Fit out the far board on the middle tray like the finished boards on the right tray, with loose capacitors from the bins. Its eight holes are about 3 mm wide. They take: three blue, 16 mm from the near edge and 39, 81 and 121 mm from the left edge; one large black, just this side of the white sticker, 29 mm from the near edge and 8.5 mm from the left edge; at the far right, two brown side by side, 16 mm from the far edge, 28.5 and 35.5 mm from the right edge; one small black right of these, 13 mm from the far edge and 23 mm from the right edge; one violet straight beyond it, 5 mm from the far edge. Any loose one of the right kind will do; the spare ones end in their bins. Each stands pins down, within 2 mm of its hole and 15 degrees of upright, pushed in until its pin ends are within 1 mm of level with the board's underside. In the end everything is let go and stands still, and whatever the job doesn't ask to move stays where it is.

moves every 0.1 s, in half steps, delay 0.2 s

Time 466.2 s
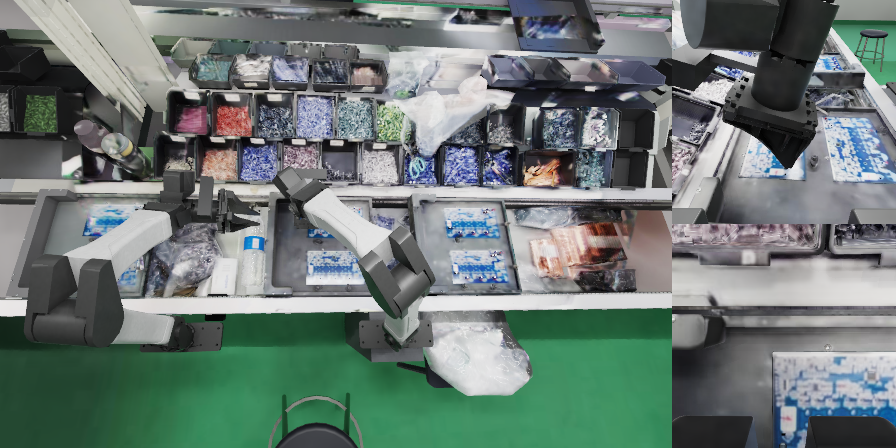C572 R497704313501596529600498501004 L462689312597523508508500400024

R500502500
R501504497
R501508497
R502510496
R504514495
R505516492
R508518490
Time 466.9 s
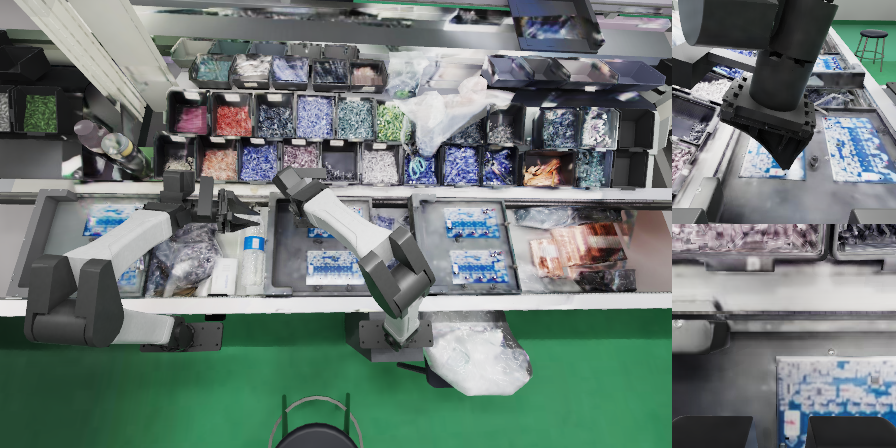C572 R496704314500595531600499501004 L462689312597523508508500400024

R510520489495500496496
R509522488495500496496
R510522486494500494496
R512524485492500495496
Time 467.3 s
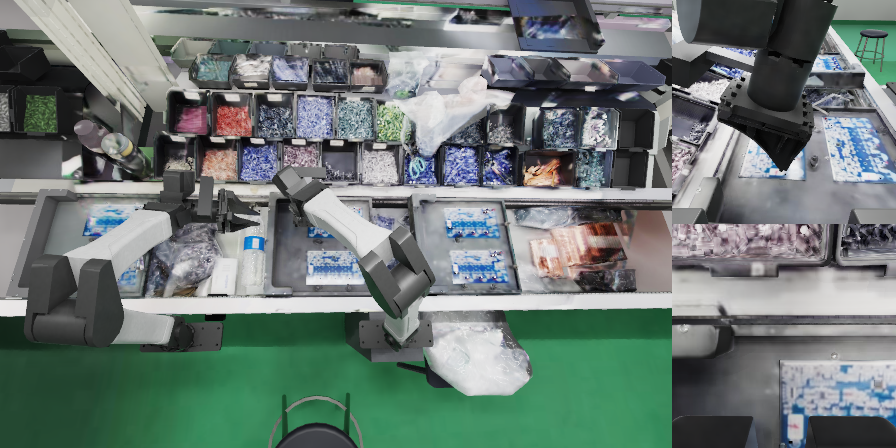C572 R495704315499595532600500501004 L462689312597523508508500400024

R512524485492500495496
R514526484492500495496
R513528483491500494496
R513528483491500494496
R514530482491500494496
R514530482491500494496
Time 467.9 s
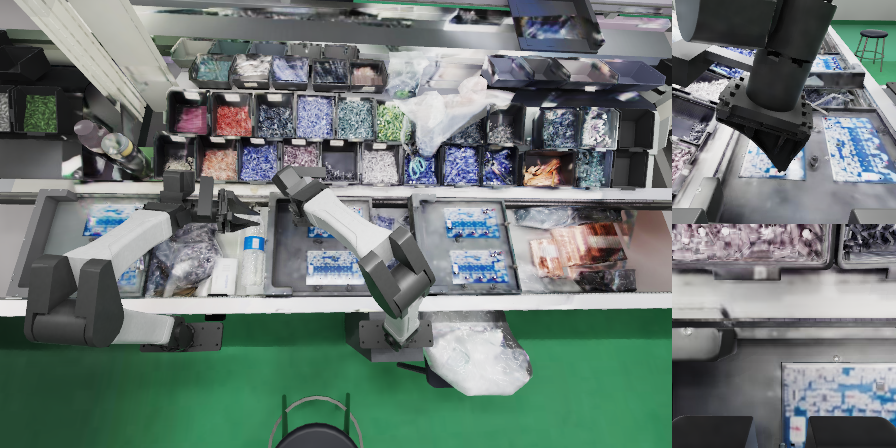C572 R495704315499595532600501501004 L462689312597523508508500400024

R514530482491500494496
R514530482491500494496
R516530481491500494496
R513526483491498494496
R508518490494500494496
R504514495
R504514495
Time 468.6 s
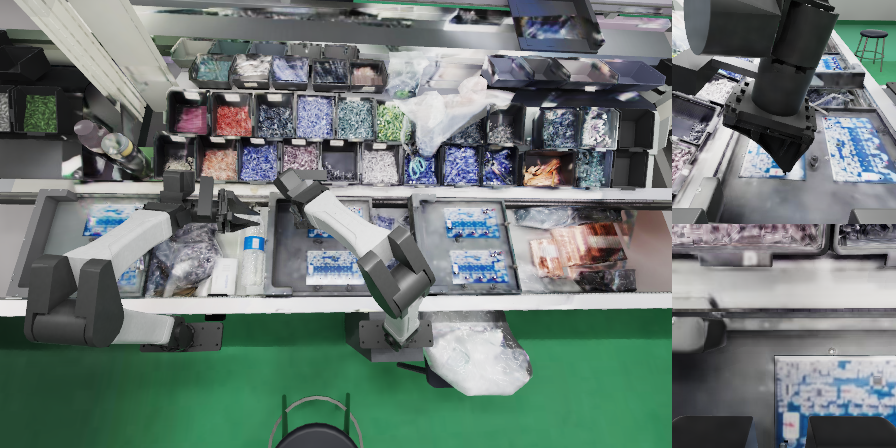C572 R496706314500595531600499501004 L462689312597523508508500400024

R504510495
R502506496
R502506496
R502504496
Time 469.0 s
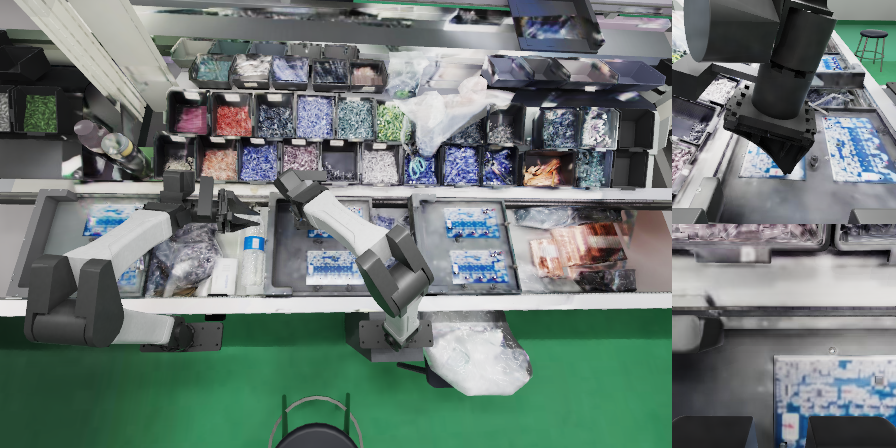C572 R496707314501596530600499501004 L462689312597523508508500400024

R503504498
R502504499
R502504499
R502504499
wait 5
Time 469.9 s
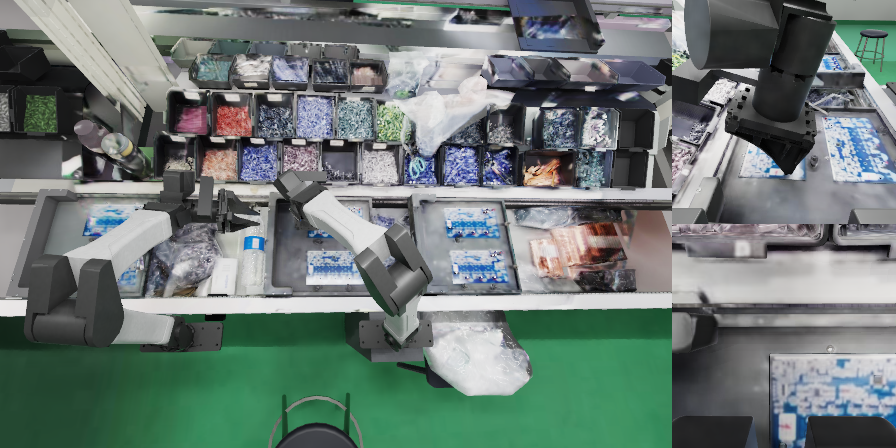C572 R497708313502596529600497501004 L462689312597523508508500400024

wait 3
L501500502500500500489
L501500502500500500489
L500496504
L500494507498498501500
R498498501501500502520 L500488512497496502500
R497498499501500502520 L501482516496496505500
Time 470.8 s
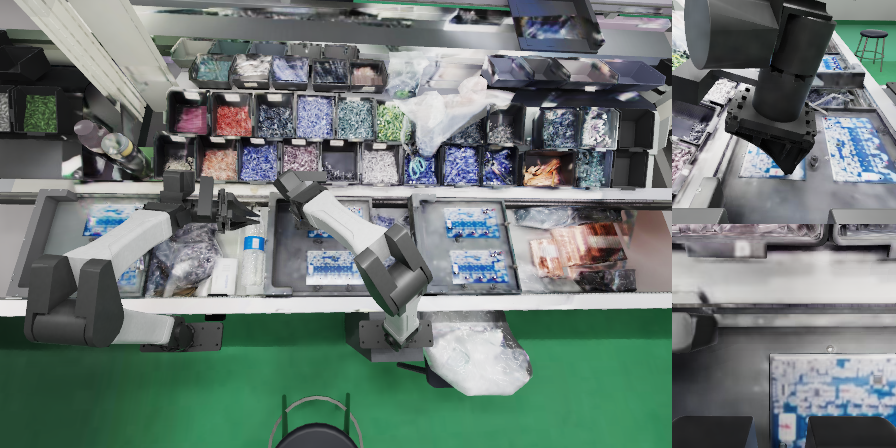C572 R497708313502596529600497501004 L462689312597523508508500400014

R497498499501498502517 L499470524494494509500
L499460533496492512500
L500454538498490513500
L497452537497488514500
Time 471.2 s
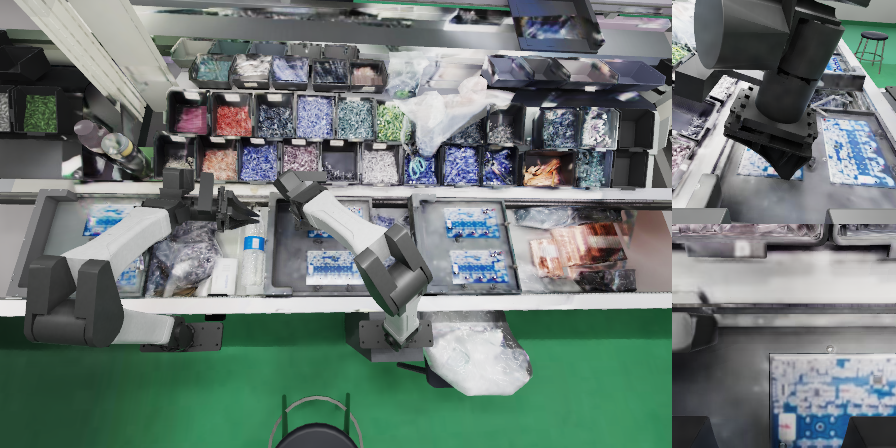C572 R497708313502596529600497501025 L462688313597525508510494401013

L498450532495486515500
R500498500 L500446531495486515500
R498492501 L501450528493486516500
R498484501 L500454526493486516500
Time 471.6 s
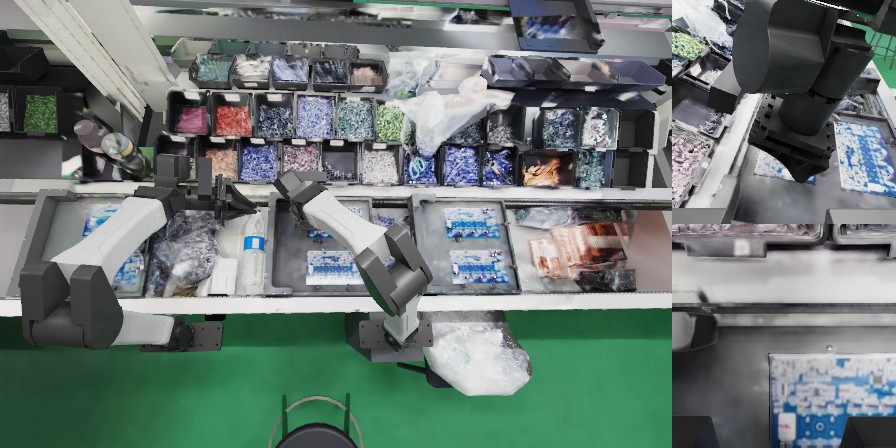C572 R497708313502596529600497501024 L461682317594531512516490402013

R498476501 L500464526493484516500
R497466502 L500470526495484515500
R493446497 L500480526493484516500
R489428493506500506500 L498484527493484516500
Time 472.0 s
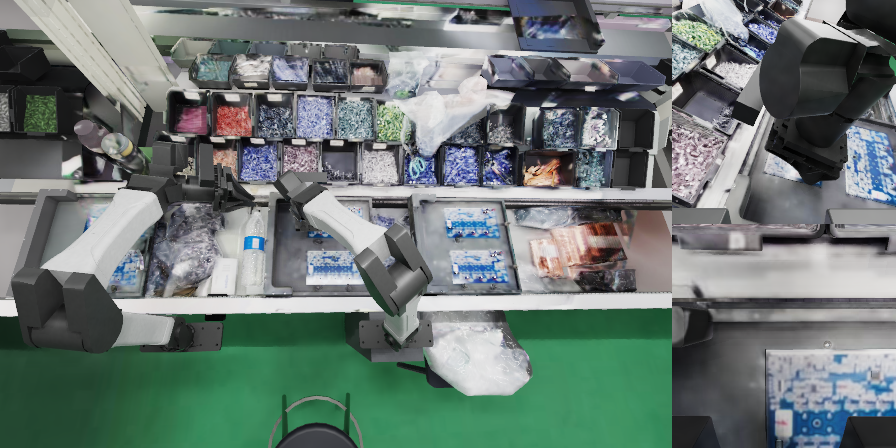C572 R498708312503596527600496501024 L460677320591538516523486404013

R483416492510500508500 L498492527493484516500
R477410493512500511500 L497500530491484515500
R477426500512502511500 L497508530491482515500
R479446508512502511500 L498514532489482516500
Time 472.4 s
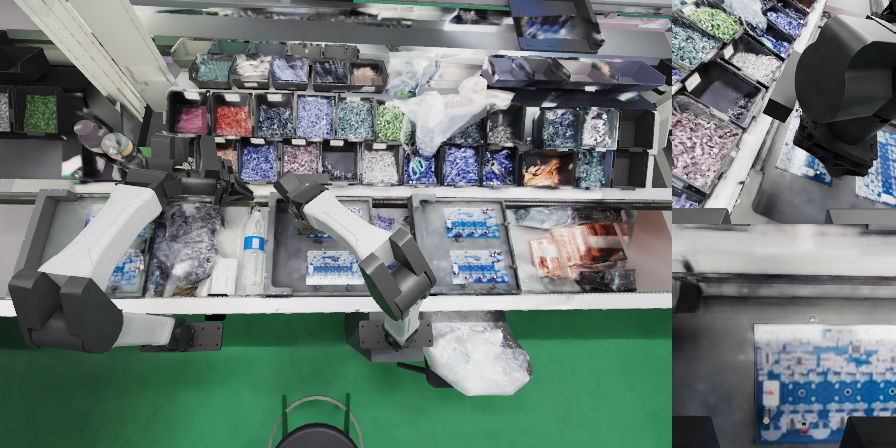C572 R500703308506597523600493503024 L459675323587545521530484406013

R483462511511504510500 L498520532488482515500
R485466509510502508500 L499518533488482515500
R485466509510502508500 L498518532488480515500
R485466509510502508500 L499514533490480514500
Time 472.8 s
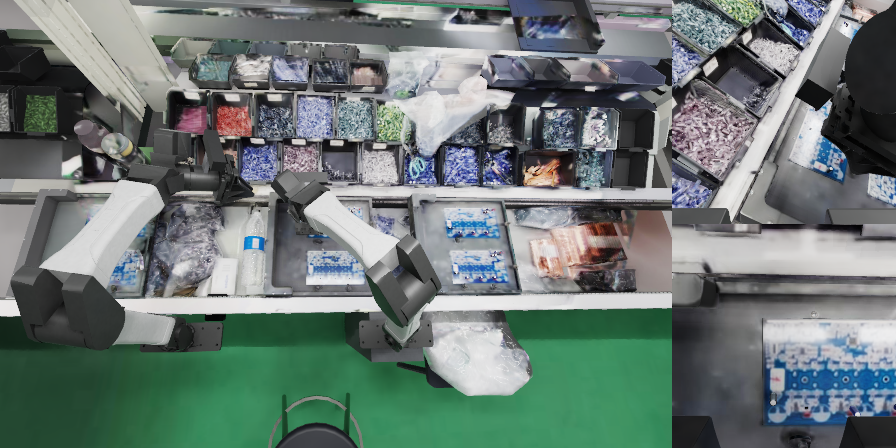C572 R499699307504597525600495503024 L459676325582552525539482410013

R487468510509502506500 L499514533490480514500
R492478510505502504500 L498516534490480514500
R498490504 L498516534491480512500
L498516532491480512500
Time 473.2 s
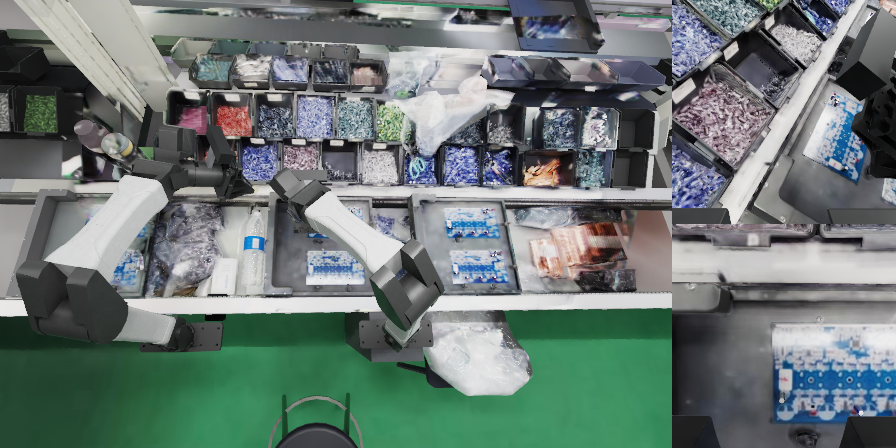C572 R497696308501596528600498502024 L458678329576558529547480414013

R503502501 L499514533491480512500
L500512535491480512500
L499514536493478511500
L498516532491478512500
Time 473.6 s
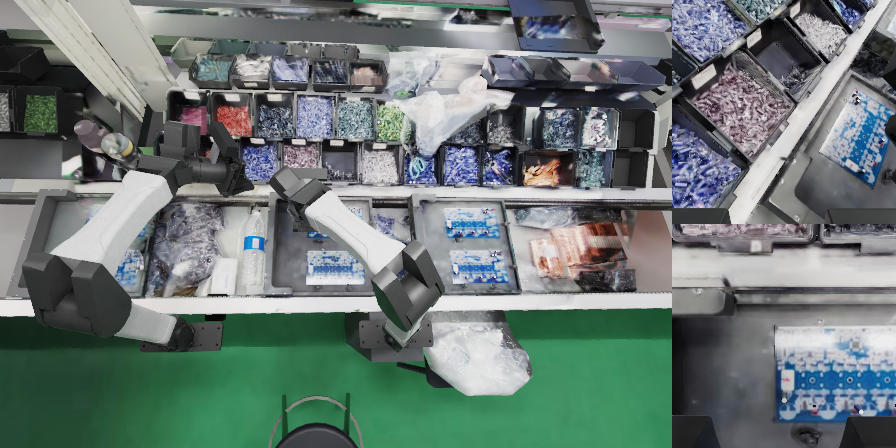C572 R497695308501596528600498501024 L457680332570563533556480420013

L498518532491478512500
R503504501 L499516533493478511500
R503504501 L499518533493478511500
R503504501 L499520533495478510500
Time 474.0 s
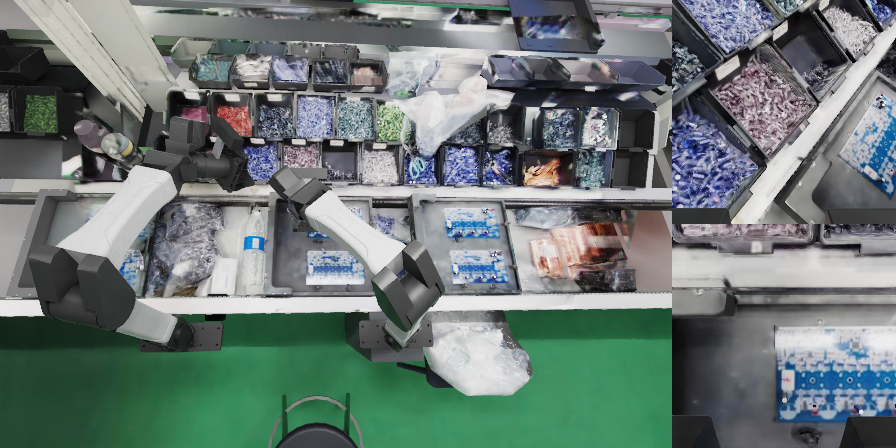C572 R497695308501596528600499501024 L456681335563568537564480426013

R503504501 L499520533495476510500
R503504501 L499520533495476510500
R502504499 L499518536497476511500
L500518538497476511500
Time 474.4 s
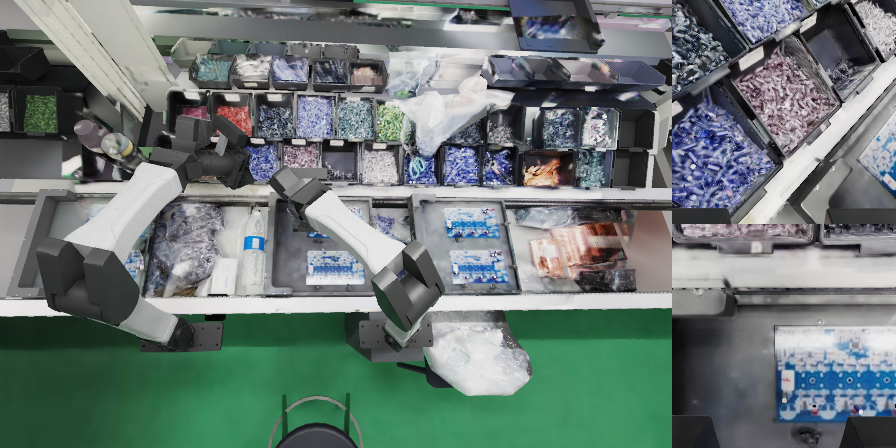C572 R497695308501596529600498501024 L455684338556572540572481434013

R502504499 L500520535496476509500
L500520535496476509500
L500520535498476508500
L500518535499476510500
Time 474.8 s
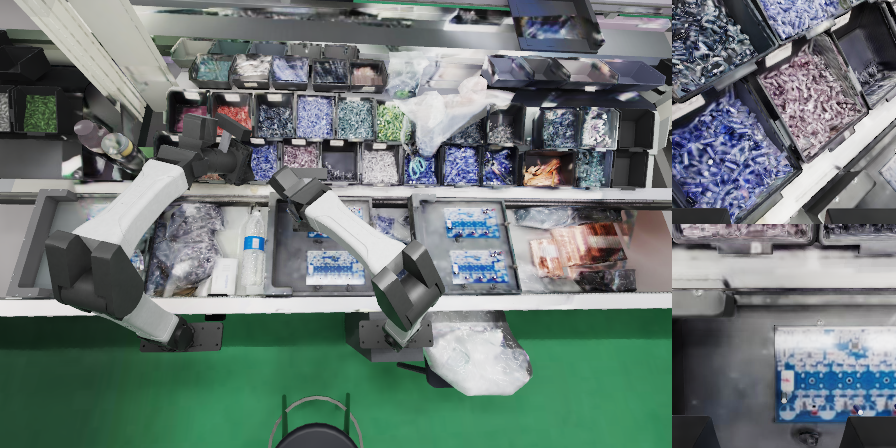C572 R497695308501596529600498501024 L454687341548576544580483442013

L500518535499476510500
L500518535500476507500
L500518535500476507500
L501518532500476507500
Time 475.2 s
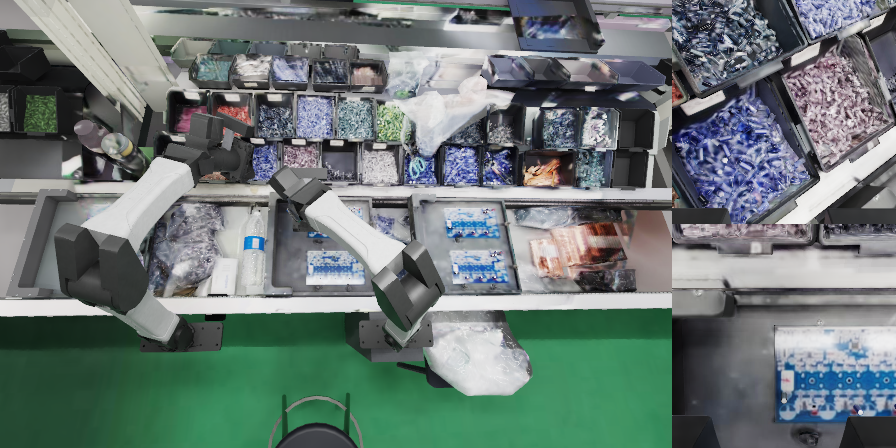C572 R497695308501596529600498501024 L454689344540578548586486451013

L502518534501476509500
L504518533501476509500
L502518534503476508500
L502518534501474506500
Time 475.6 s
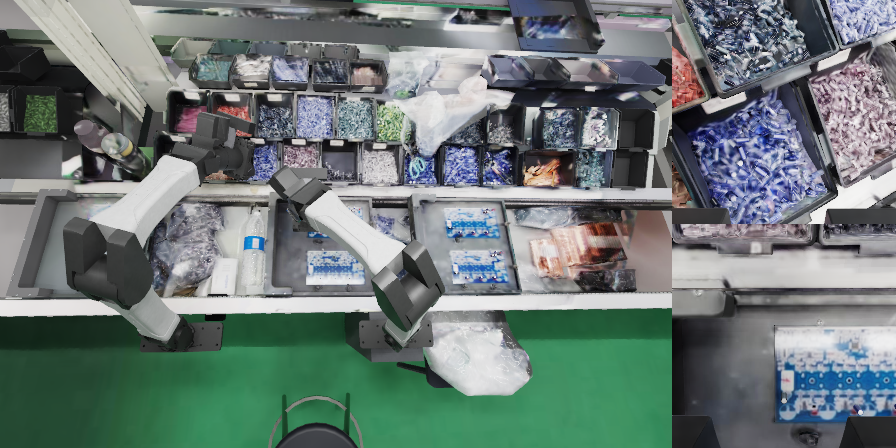C572 R497695308501596529600498501024 L453691347532580551591489460013

L501518532501474506500
L501518532501474506500
L503518531504476507500
L504518533504476507500
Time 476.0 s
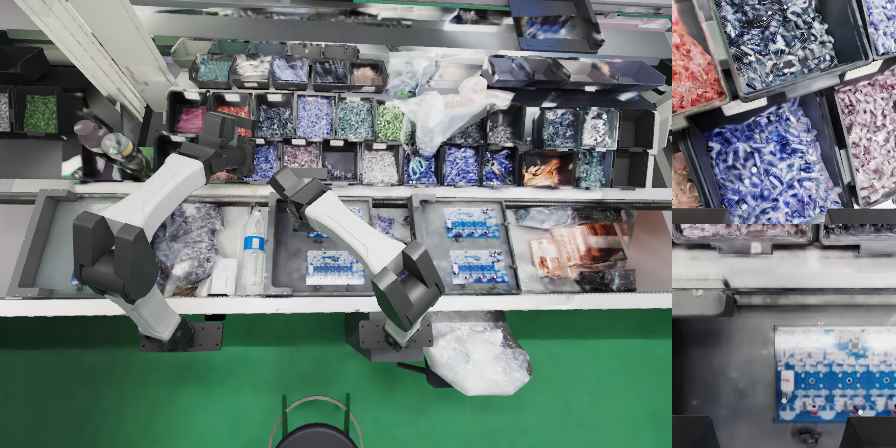C572 R497695308501596529600498501024 L453694350524580554595492471013

L503518531504476507500
L504518533506476506500
L503518531506476506500
L505518530505476504500
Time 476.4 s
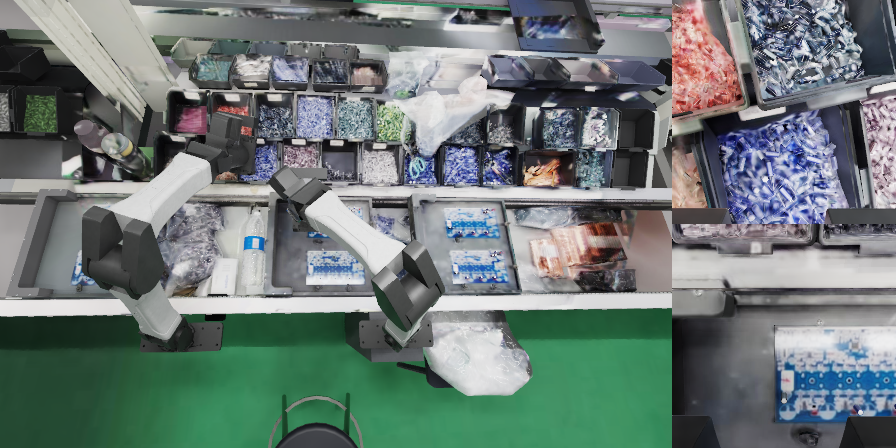C572 R497695308501596529600498501024 L452696353515580558598495481013

L506514525505482504500
L506514525505482504500
L506514525505482504500
L509514525505482504500
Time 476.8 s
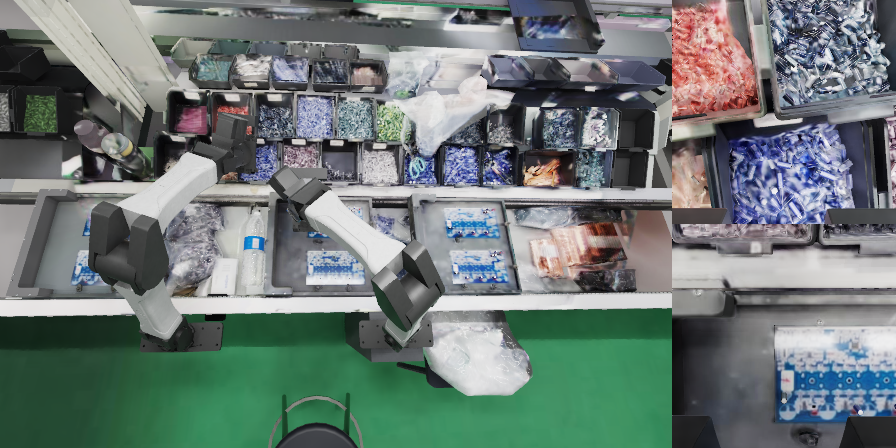C572 R497695308501596529600498501024 L452698355508579560599498490013

L508516524505484504500
L508512521504486502500
L507510519504490502500
L509508518506492501500
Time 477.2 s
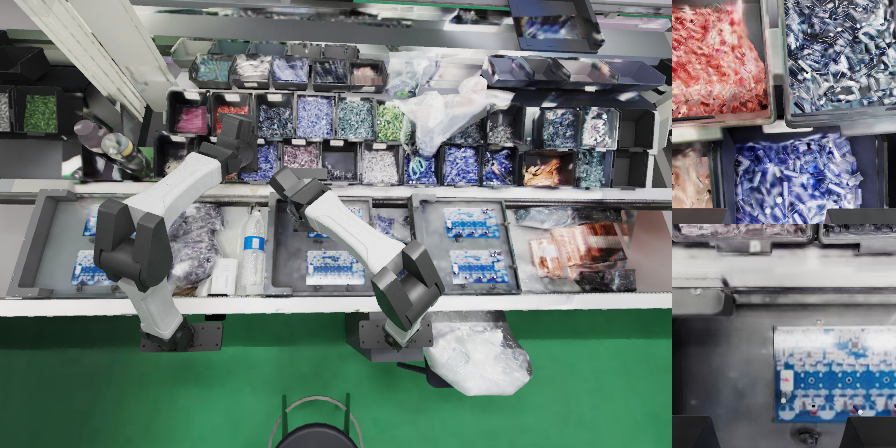C572 R497695308501596528600498501024 L452699357502579562600500497013

L509508515503494501500
L510510513
L510510508
L510510508
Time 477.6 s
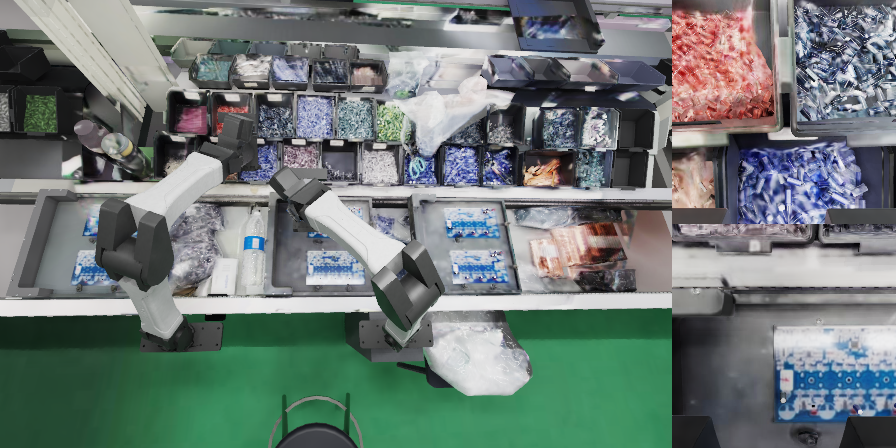C572 R497695308502596528600498501024 L451699358500577563600500501013

L508508505
L505506504
hold
hold
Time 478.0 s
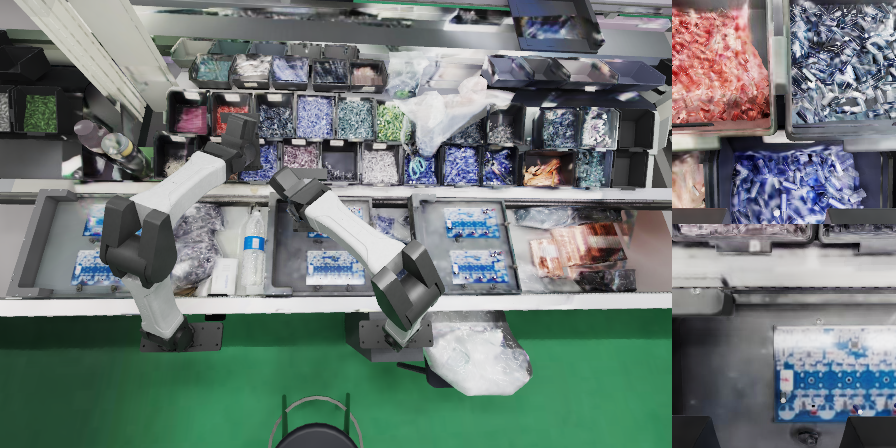C572 R497695308502596528600498501024 L452700359499578563600500501013

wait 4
L501502502
L499502503
L497506511
L497508514
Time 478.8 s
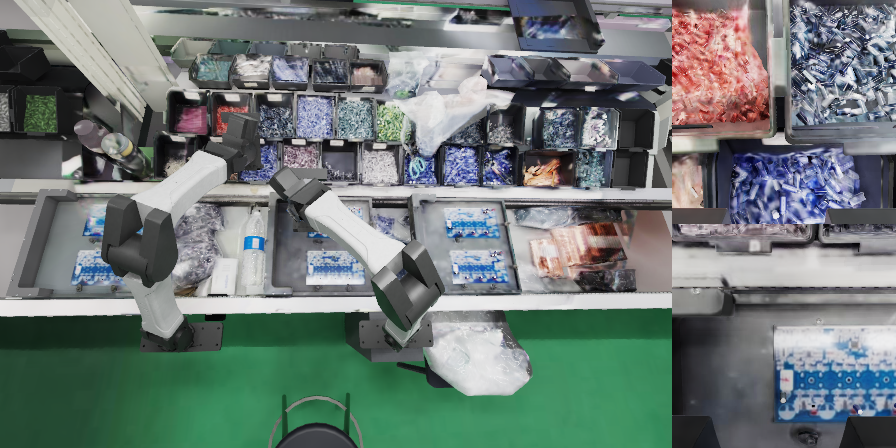C572 R497695308502596528600498501024 L453701360499578563600500502013

L495510515
L494508513
L493506516
L493504519
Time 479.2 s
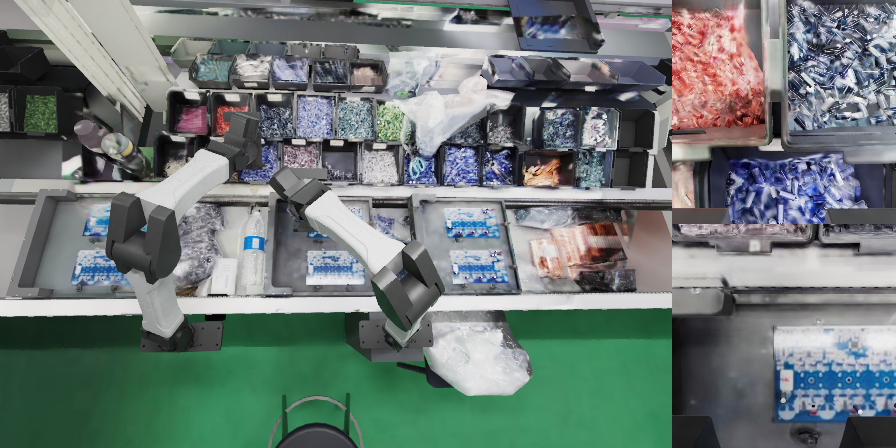C572 R497695308502596528600498501024 L453702361498578563600501502013

L493504516
L492502510
L490502506
L490500506
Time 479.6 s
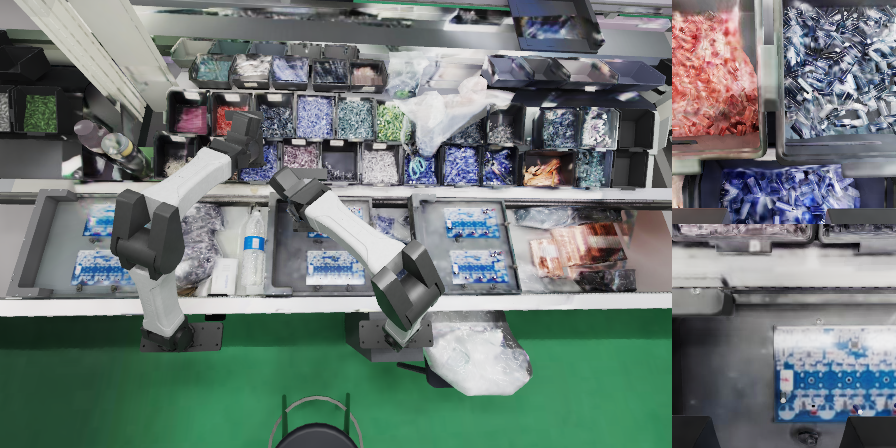C572 R497695308502596528600498501024 L454703363498578563600500502013

L490500506
L490500506
L491498505
L498498504
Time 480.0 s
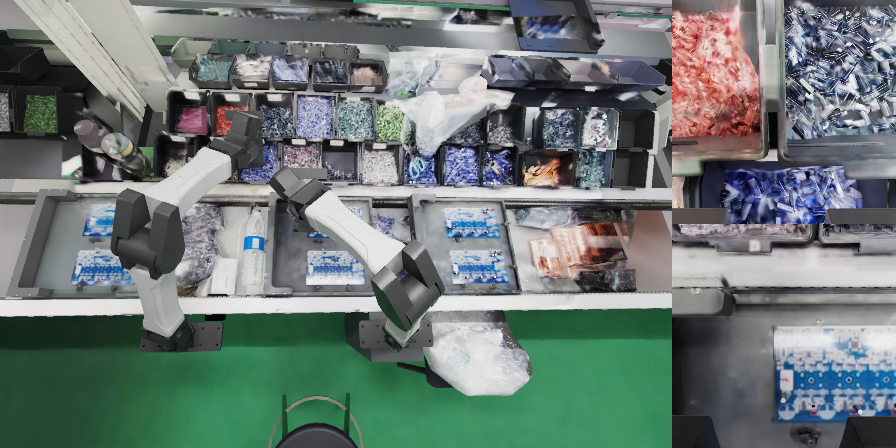C572 R497695308502596528600498501024 L453703363498578563600501502013

hold
L506498501
L503500501
hold
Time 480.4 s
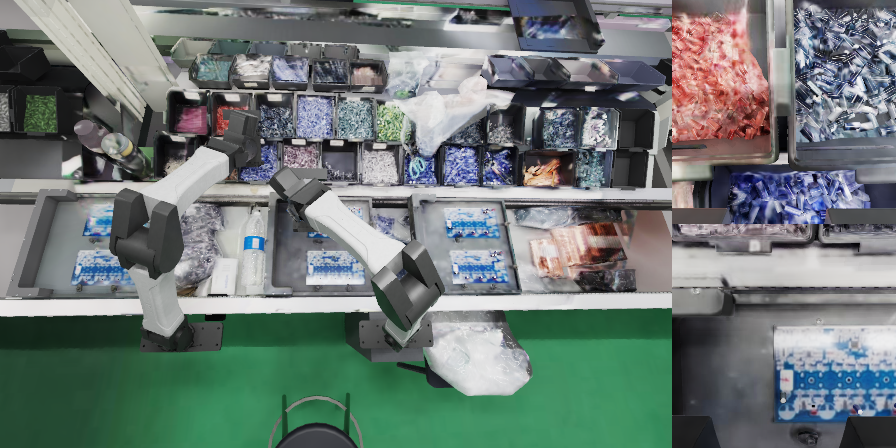C572 R497695308502596528600498501024 L452703364499578563600501502013

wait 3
L502502499
L503506501
L504508500500498500500
L504512500
L504512500
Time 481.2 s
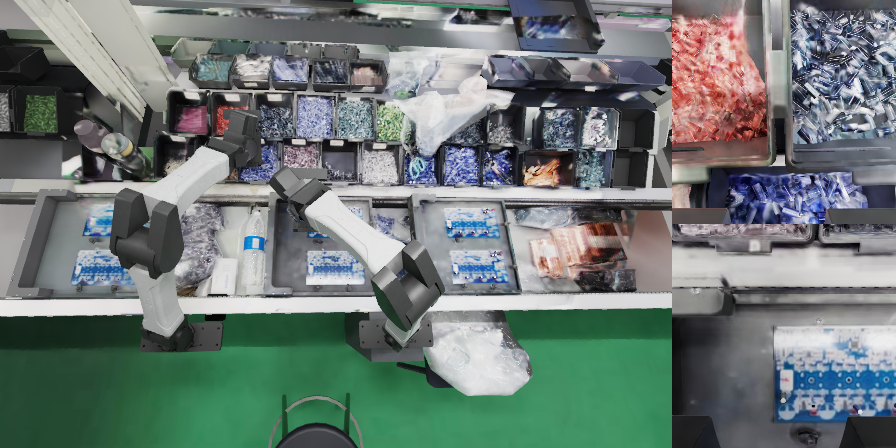C572 R497695308502596528600498501024 L452704364499578563600500501013

L501514497
L500514496
L499514494
L499514491
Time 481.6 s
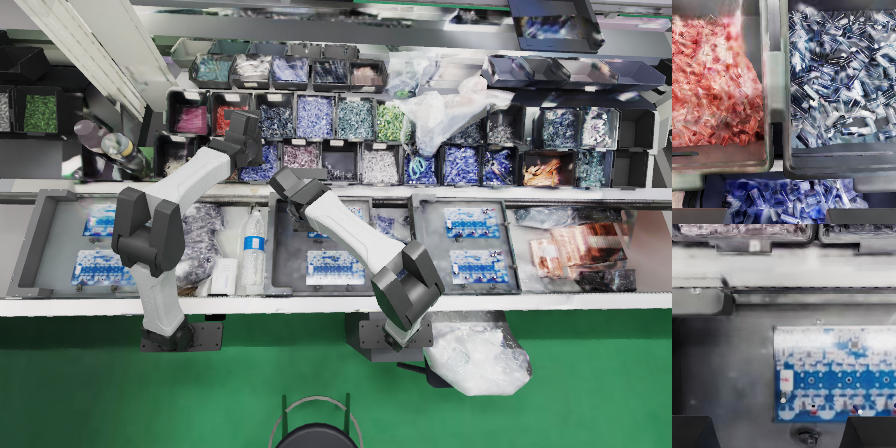C572 R497695308502596528600498501024 L453704365499577564600500501013

L499512491
L498512489
L496512490
L496512490
L496512490
L496512490
L496512490
L496510493
L497506495
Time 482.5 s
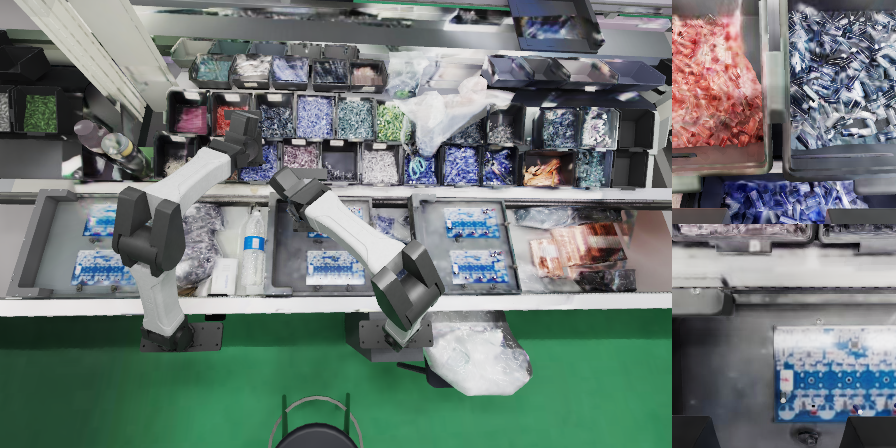C572 R497695308502596528600498501024 L453705365499577564600500501013

L497506495
L497506495
L497504495
L498504497
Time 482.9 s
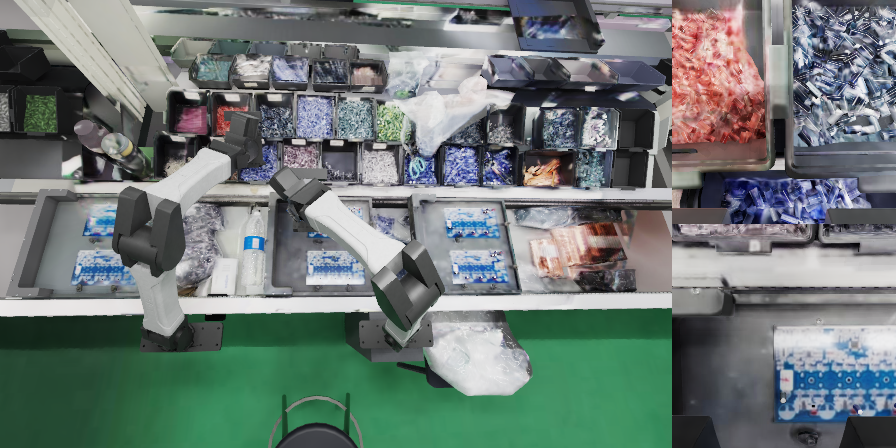C572 R497695308502596528600498501024 L453706365499577564600499502013

L498502497
L498502497
L498502497
hold
L499502498500500500486
L499502498500500500487
L502502496
L502502496
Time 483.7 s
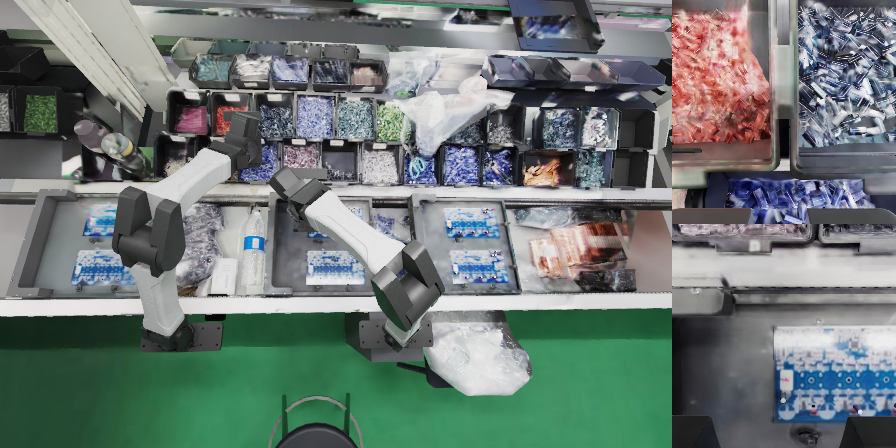C572 R497695308502596528600498501024 L452706365498577564600500503003

L502502496
L502502496
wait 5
R497502502502500503500 L502498499
R493502504501500506500 L502496499
R482508509500502519500 L501476497
R469510515498502532500 L499456498
R466508514496500540500 L501426497503500498497
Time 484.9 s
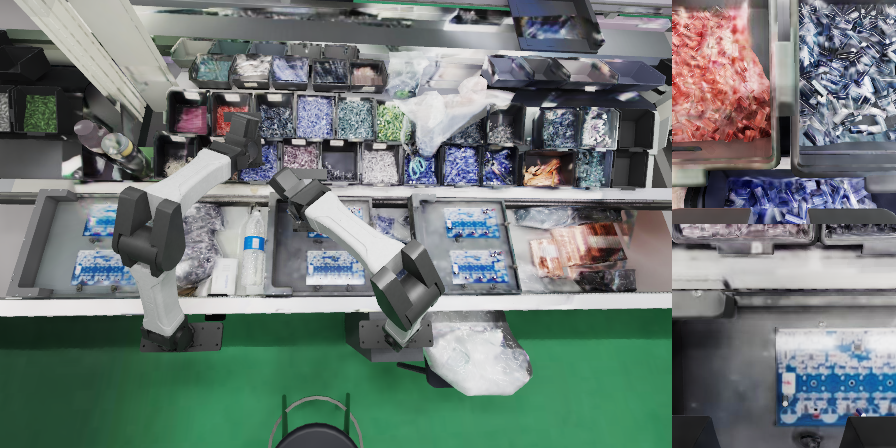C572 R496696309500595530600500501024 L452706365498577564600500503003

R466502514496500543500 L503398501508500497497
R471492506497498537500 L509390518516500495497
R466482507498496542500 L515366521521502489497
R462474512502496548500 L526346534528502485497
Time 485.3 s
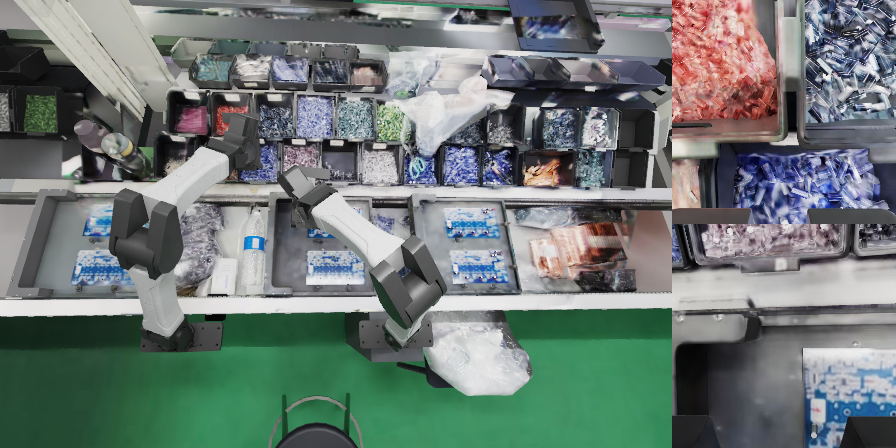C572 R491701313484594531599517500024 L451704359496582557600503503003

R473468510501496539500 L526354543531502485497
R477460505501494539500 L545358550537504472497
R470454512506492548500 L562372544537506461497
R471448513509490553500 L578384534534512453497
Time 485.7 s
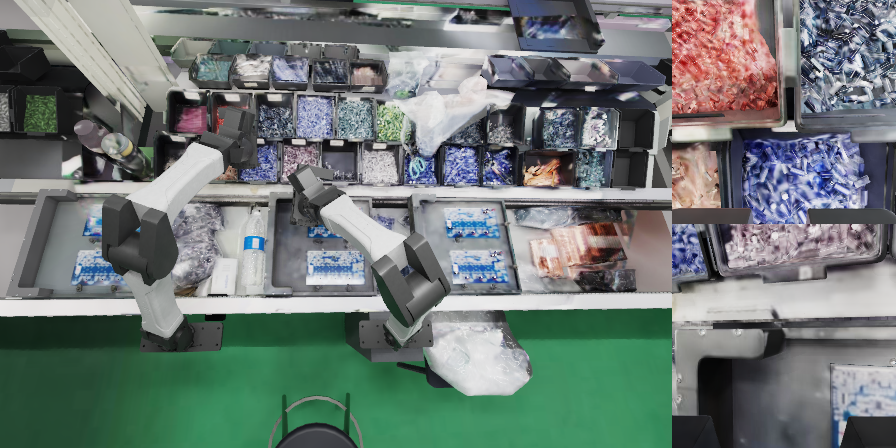C572 R487703316467589531594535501024 L451697357499582557600501501003

R476444508508488554500 L584396521531516448497
R481440500509484553500 L585412504526520446497
R483436496510482555500 L584422495522522444497
R491430489513480551500 L582424484520524445497
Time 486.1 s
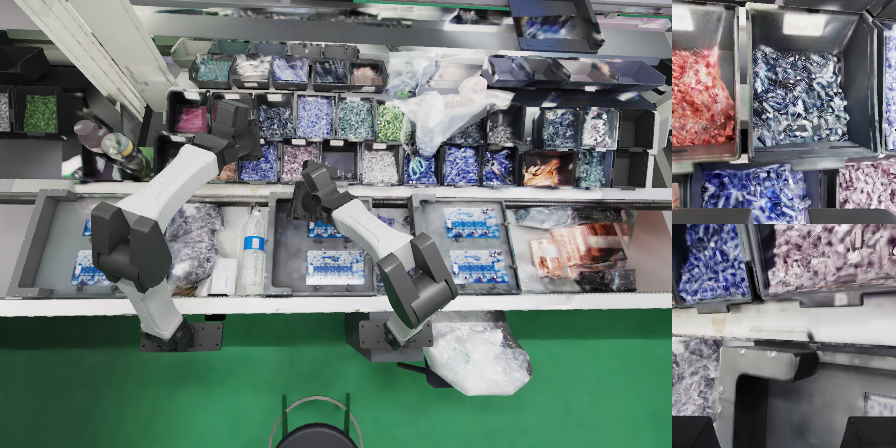C572 R482700320445576535582557507024 L460689361518573566598481495003

R497428483513478551500 L581418478520526445497
R502424477516474549500 L575412470519528448497
R508424471518472548500 L571406463519530448497
R516426462520470544500 L568406453519532451497
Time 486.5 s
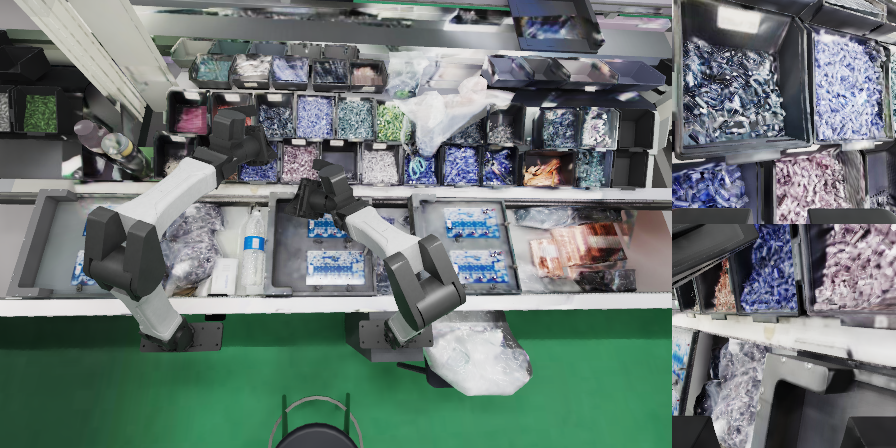C572 R481694321425556536564574519024 L471688358542562566589458483003

R521428454521468541500 L563408447517534452497
R527432445521466538500 L557414436517536454497
R531434441525464536500 L553418430517538454497
R536440433526462531500 L545422420516542457497
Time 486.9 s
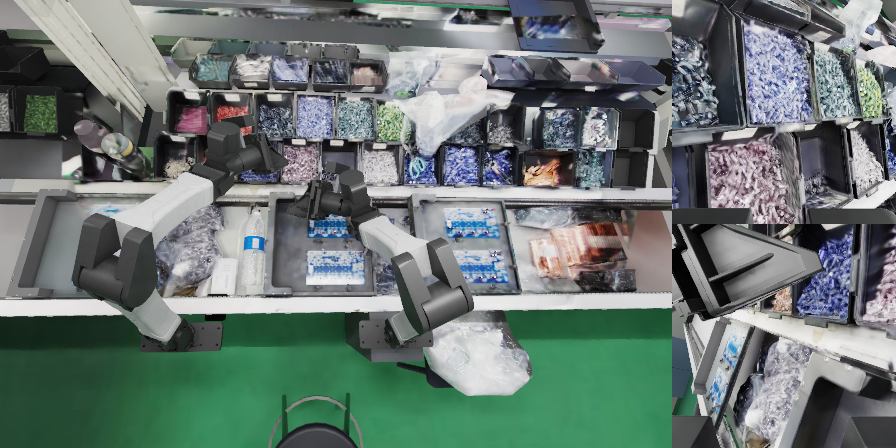C572 R483687319411533532543582537024 L480684351564546561573440468003

R539444426527462528500 L541424414515542460497
R530454442519470519500 L529428437513532471497
R529462440518472514500 L521430435512532474497
R531464441524472516500 L519428432518534472497
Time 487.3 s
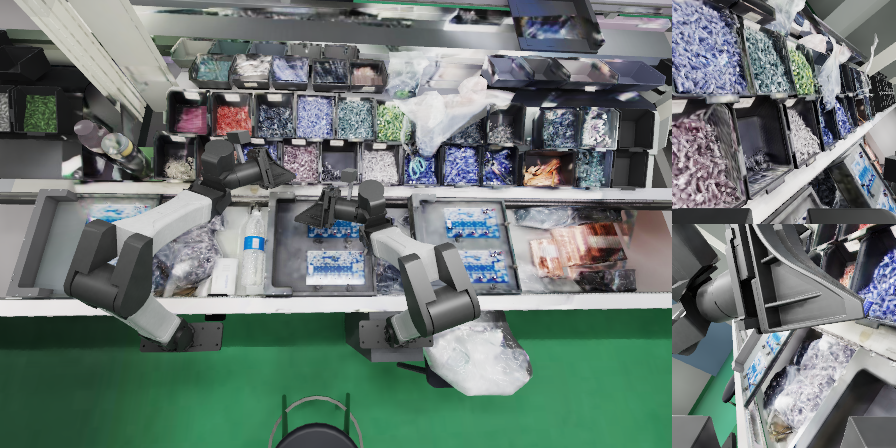C572 R488680311403513521523581555024 L485681338582529549553429453003

R530466446523474514500 L517432436517530475497
R520474452514478508500 L511440430514530477497
R510478459511482507500 L506444423515532479497
R505476466516484507500 L505444424513532480497
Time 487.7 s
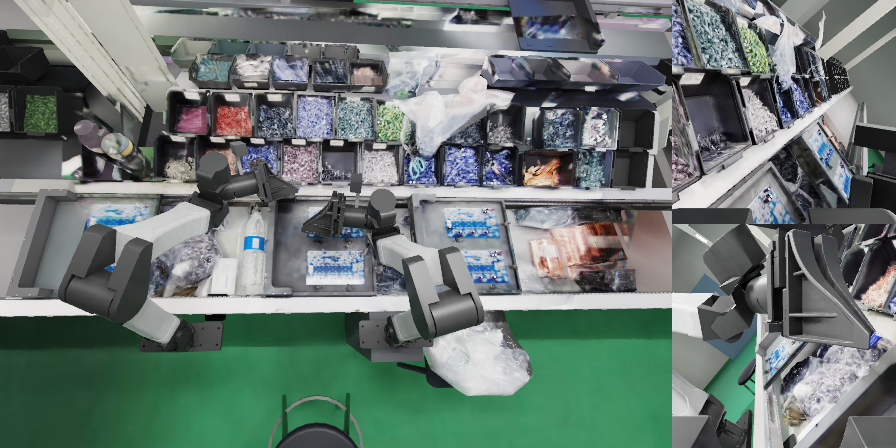C572 R492678304401505511511575565024 L487679327591518536537426444003

R501480476509488504500 L501450422514534482497
R497484483504492502500 L499454423516534483497
R494484487504494502500 L496458425515532486497
R496484490 L498458447513524487497
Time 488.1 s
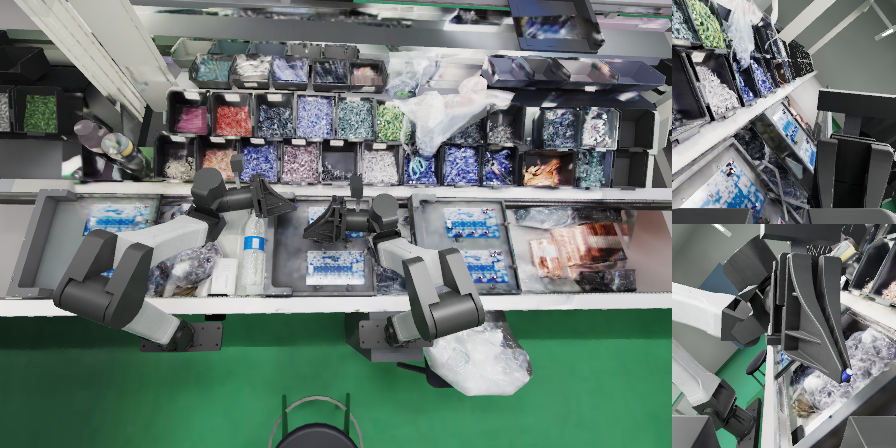C572 R493677300400502505505572569024 L487678314597509522521425438003

R496484490 L500460458514520489497
R496484490 L500464465513518490497
R496486490 L500468469512516493497
R496486490 L500468477512514493497
